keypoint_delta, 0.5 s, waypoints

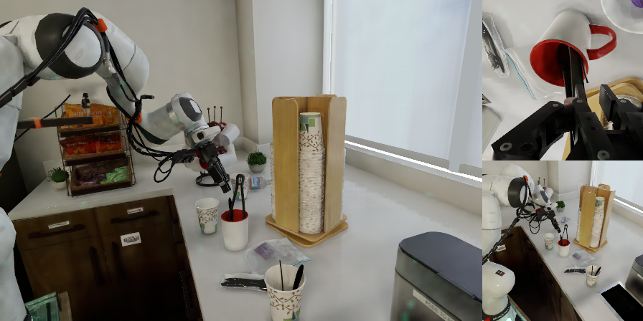R -72 347 874, 40 87 -29, 13 26 96, 21. Camera 527, -2 28 96, 100 6 0

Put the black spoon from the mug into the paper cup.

R500541487500500497501501506
